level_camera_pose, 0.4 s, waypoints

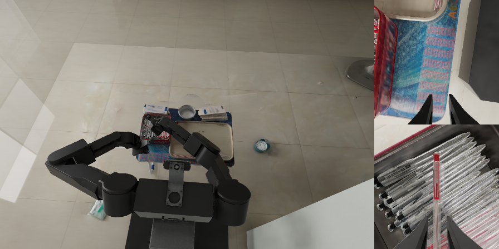R -188 1210 701, -41 87 26, 54 0 84, 21. L -215 1150 525, 42 90 4, 9 0 -100, 18. Camera 1248, 1 85 52, 100 -1 0
R453802425459587526554500584021 L446787381542590504509500400018

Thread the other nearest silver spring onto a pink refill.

R453793425458587526554500584022
